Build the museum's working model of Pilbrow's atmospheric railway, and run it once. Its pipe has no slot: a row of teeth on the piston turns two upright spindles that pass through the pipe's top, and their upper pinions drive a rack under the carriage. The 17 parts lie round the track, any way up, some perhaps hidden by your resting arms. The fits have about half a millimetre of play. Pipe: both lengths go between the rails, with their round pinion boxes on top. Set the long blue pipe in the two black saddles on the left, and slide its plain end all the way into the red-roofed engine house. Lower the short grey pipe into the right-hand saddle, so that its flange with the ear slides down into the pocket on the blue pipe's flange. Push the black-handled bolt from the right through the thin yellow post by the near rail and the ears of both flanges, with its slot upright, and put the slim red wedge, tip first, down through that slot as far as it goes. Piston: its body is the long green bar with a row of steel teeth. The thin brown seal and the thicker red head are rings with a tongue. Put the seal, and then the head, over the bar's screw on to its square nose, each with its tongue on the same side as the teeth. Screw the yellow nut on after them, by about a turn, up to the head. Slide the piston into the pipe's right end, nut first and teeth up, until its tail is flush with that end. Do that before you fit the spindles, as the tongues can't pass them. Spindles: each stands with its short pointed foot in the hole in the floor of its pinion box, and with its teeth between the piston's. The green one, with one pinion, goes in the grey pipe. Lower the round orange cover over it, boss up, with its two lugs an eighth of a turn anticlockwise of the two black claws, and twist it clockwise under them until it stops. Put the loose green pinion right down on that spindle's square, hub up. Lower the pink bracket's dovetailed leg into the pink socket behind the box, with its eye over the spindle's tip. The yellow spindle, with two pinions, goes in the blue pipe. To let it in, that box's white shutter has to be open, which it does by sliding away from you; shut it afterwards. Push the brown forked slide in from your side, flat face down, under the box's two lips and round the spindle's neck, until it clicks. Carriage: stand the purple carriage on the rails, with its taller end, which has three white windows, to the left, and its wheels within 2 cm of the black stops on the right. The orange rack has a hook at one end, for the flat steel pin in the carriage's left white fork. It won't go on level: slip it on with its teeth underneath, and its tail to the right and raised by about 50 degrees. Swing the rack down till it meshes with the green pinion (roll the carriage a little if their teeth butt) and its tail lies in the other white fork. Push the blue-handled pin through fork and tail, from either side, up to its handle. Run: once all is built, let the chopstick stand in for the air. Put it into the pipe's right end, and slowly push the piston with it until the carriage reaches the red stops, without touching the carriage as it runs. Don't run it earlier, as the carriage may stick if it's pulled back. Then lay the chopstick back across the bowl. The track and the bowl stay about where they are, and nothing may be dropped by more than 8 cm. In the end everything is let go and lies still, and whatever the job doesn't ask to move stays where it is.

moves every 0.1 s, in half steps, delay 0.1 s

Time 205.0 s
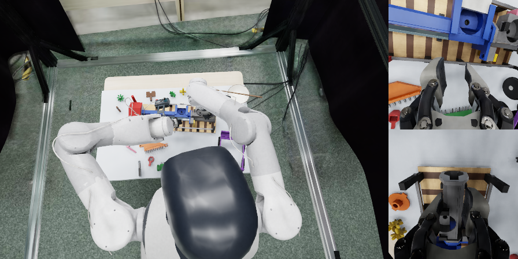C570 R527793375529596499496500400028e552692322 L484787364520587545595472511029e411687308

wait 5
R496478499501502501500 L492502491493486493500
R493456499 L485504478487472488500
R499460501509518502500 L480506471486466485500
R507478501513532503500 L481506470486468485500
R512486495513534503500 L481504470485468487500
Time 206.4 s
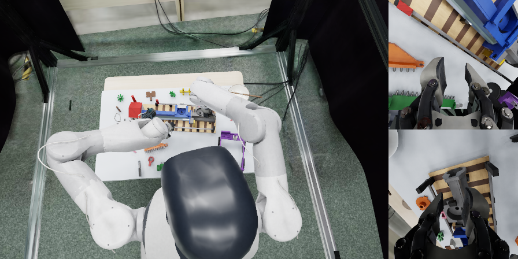C570 R529785375525597505462514409029e557682320 L477788354518591537574463557029e402693302

R510488495513536509500 L480502471488466489500
R510490495513534509500 L481504470487466488500
R512490495512534508500 L483504471487466488500
R511490497510536509500 L480504474487466491500
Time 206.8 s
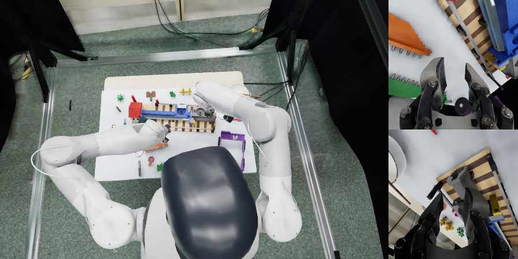C570 R531783374521597509438520424029e563678320 L472789349516593532553464577029e398694298

R510488495510536509500 L481504473487466491500
R511488497510534509500 L481504473488464492500
R511490497510534509500 L481504473488464492500
R511490497509536511500 L483504471488466492500
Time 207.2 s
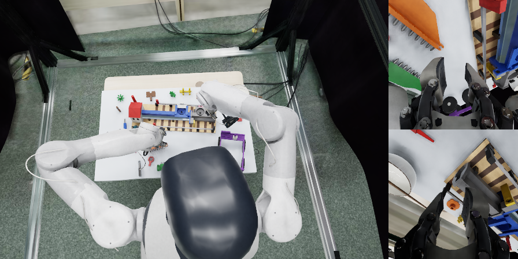C570 R534781374518598512419522445029e569676319 L468789343514595528529469591029e395695295

R510490495509536511500 L480504471488466492500
R511490497509536511500 L483504471488464492500
R511492494509534511500 L481504473490464494500
R511492497509534511500 L481504473490466494500e482516476
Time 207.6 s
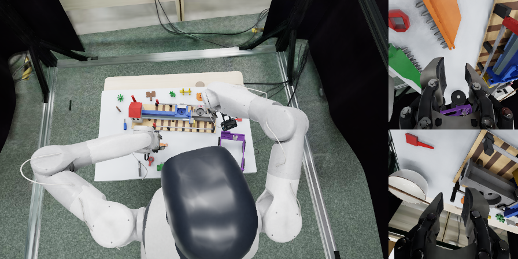C570 R536779374515598515406519470029e575674318 L464790338512597523502477597029e391696291

R510490495508534512500 L480504471490464494500e483516474
R510490495509536514500 L483504471490462494500
R510490495509536514500 L481504470488464495500
R509494492506534514500 L480504471488464495500
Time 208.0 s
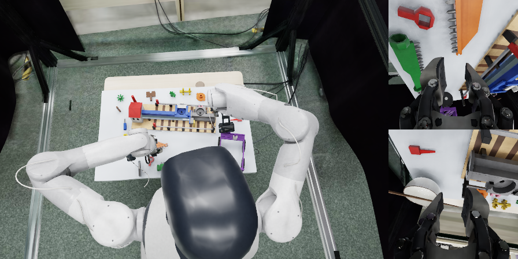C570 R539777374511597519401512497029e584675317 L460791332511598519474485595029e388698286

R508494494505534515500e528496490 L481504473488464495500
R508494494505534515500e523492489 L481504473490464496500
R516488500508534512500 L481504473490464496500
R514492496506536514500 L481504470490464496500
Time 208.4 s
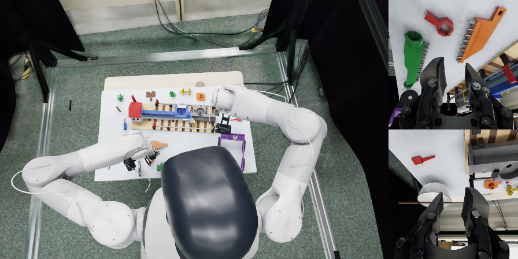C570 R541776374507597522403502523029e590676315 L456791327509599514449493586029e386699282

R508494494505534515500 L480504471490464499500
R511494494504534514500e522492487 L480504471490464499500e488520471
R514490496505534515500e516484485 L481504473491464498500e487522467
R510492501505520507500 L492502482494478498500
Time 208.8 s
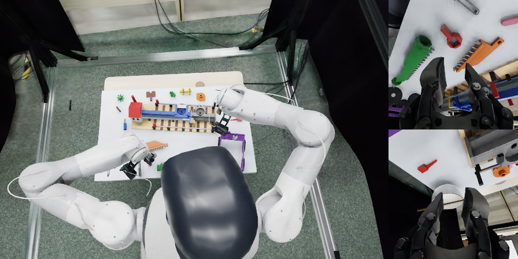C570 R544774373503597524413491548029e597677313 L452792322507599509428499569029e384701278

R508494499503518505500 L492502485494482500500
R507496498503522511500 L488502484494476500500
R508494499503520511500e494468486 L488504481494478500500
R504496498502512504500e477460490 L494502489496488499500e495516482
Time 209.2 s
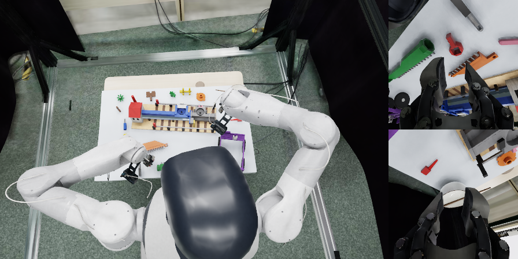C570 R545773373500596527422484560029e599675311 L450792318506600506417502556029e383702275

R509494502501510501500 L497502492499490499500e496520480
R506496500502514507500 L492502491499484499500
R506496500503516508500e495480490 L491502486496482499500
R506496500502516507500e491476489 L492502488496484499500
